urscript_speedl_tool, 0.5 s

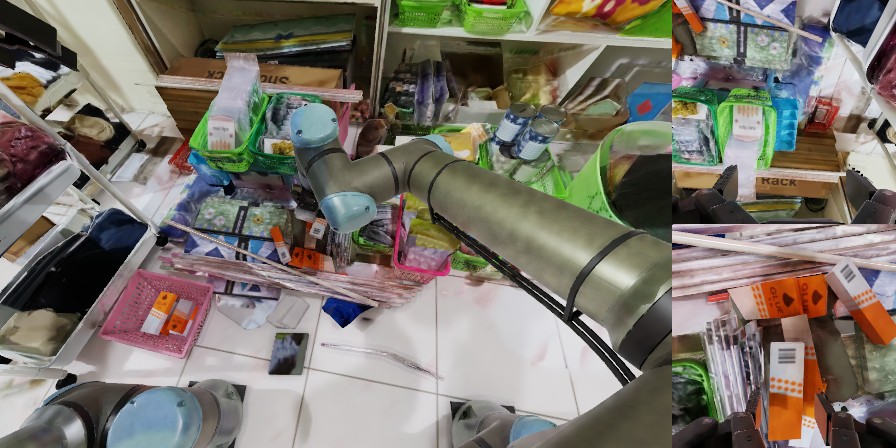R -57 584 384, -6 99 14, -95 -10 28, 46. L -415 199 392, 3 84 55, -100 0 6, 87. Camera 750, -3 86 52, 100 3 0

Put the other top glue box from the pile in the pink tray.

speedl(in_tool([0.002, 0.003, 0.034, 0.00, 0.00, 0.00]), a=5) # right
rq_move(120) # right
speedl(in_tool([0.000, 0.000, 0.000, 0.00, 0.00, 0.00]), a=5) # left
rq_move(1) # left
